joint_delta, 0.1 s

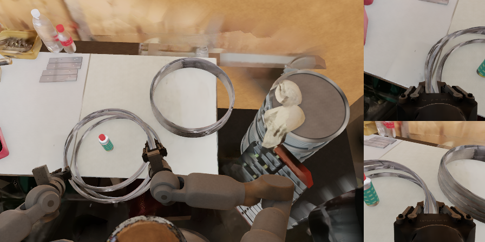R joints -25 68 -58 112 78 -18 74, 451 73 98, 75 23 -62, 33 -94 5, 27. L joints 141 -20 -62 -132 -100 9 -47, 334 403 79, 57 16 -81, 34 -94 5, 27. Camera 28 -41 1259, 40 -1 -91, 3 -100 2

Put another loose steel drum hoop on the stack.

R491501487473482516476497 L486538552528502453512497
